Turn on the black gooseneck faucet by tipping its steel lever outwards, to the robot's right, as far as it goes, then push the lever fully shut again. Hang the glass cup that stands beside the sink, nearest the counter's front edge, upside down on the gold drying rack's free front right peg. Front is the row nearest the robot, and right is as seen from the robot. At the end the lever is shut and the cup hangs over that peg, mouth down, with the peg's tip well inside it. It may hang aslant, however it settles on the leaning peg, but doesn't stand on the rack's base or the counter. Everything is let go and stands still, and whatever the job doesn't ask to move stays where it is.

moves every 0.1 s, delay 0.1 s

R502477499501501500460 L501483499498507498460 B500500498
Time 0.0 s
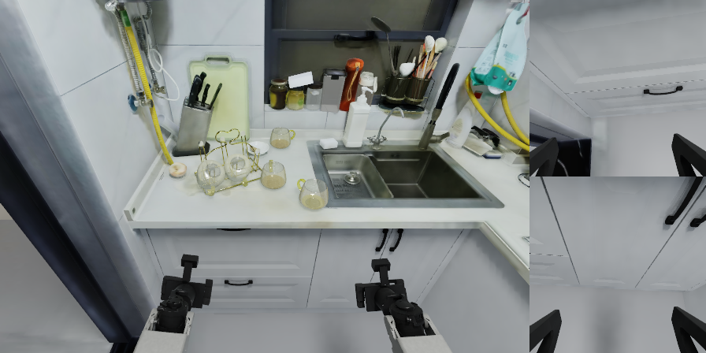C536 R581687363504561580599489503089e576658212 L443684364493560580599515498089e446657213 E500536

R506452498501501500460 L502463497497514495460
R508434500503501501469 L496451497498517496464
R511432502504502501489 L488448500498517497484
R513435503504502501500 L493453499496517497500
R514437503503502501500 L496454498496518497500
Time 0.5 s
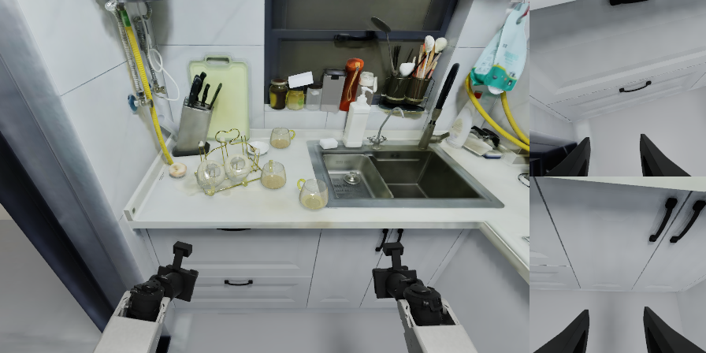C536 R584663362505560580600491500044e579657214 L444668362521566572595503469039e426652216 E500536

R516437505503502501500 L498455498496518498500
R519435506503502500500e631464523 L497455497495518498500e437469524
R529430506502502499500e647456529 L496455498495517499500e429462527
R540419507502503499500e646447535 L497456498495519499500e425452530
R536427506501503499500e631445531 L498469496495515500500e442459522
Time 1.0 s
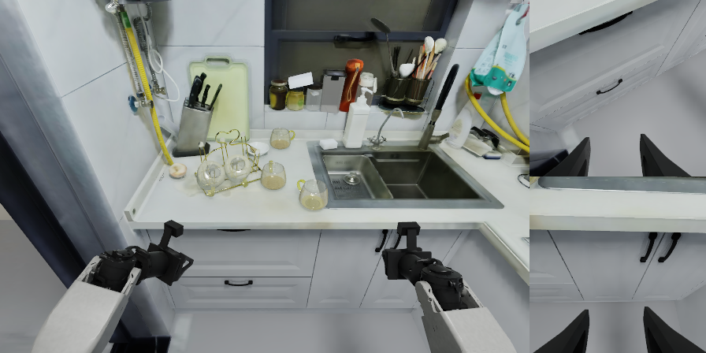C536 R587649364504557582600495498044e592654218 L445653361540568561585497447039e404642224 E500536

R529435504e616445527 L495477498497509501500e458468515
R537430506501503499500e604444529 L493473498496511501500e458462519
R547425509501503500500e593445530 L496470497495515500500
R542437507501503499500e580449524 L495477500497510500500
R546439510502504499500e570451522 L492478504499507502500e474469515
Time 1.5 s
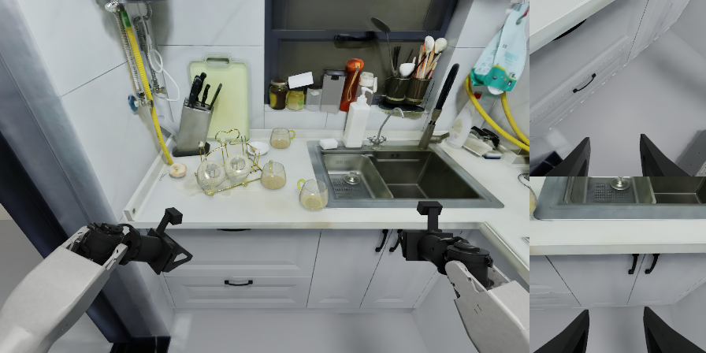C536 R595633367505557582600496496044e617644225 L446642358553573544571490430039e385626233 E500536

R545446512503503499500e560454518 L499482500498509501500e475467516
R545453513503503500500e550458514 L501483495495512501500
R533467510503503499500e539466509 L492481503499506501500
R534478510503503498500 L493478505501506501500
R531487510502502500500 L499483499498510501500e485472515
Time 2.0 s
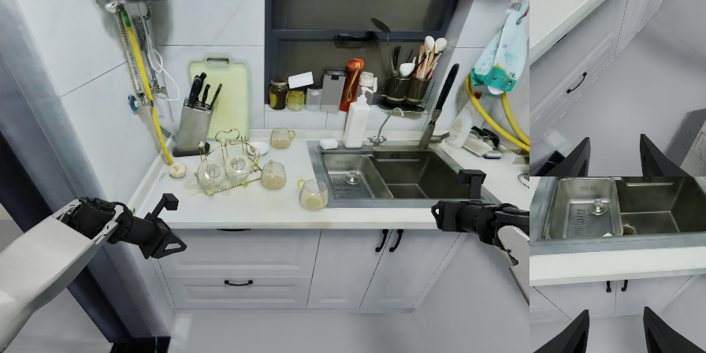C536 R614613372510553584599496491044e640626231 L445632358559574532560487421039e376611242 E500536

R533490512502502502500 L502486496495512501500e485468518
R523493508e528471499 L495484501498507502500e488475513
R524497507e533464496 L494476505500507501500
R533495509502502499500e532463495 L498479501499510501500
R543494511503504499500 L500485499497511502500
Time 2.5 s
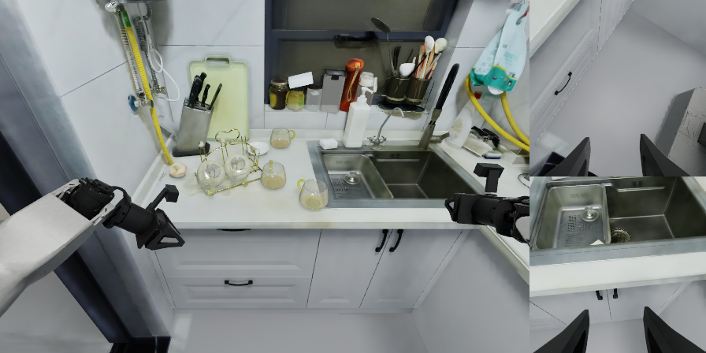C536 R625613376508553585600501490044e648617230 L446627356562577516545482413039e372601248 E500536

R531495508502503499500 L498487501499507502500
R510498503 L498483502499509502500e496480515
Re511485498 L499480499497515503500e498477521
R498499500e513482498 L498480497496519505500e501475527
R503495499 L499473500498519505500e503475528
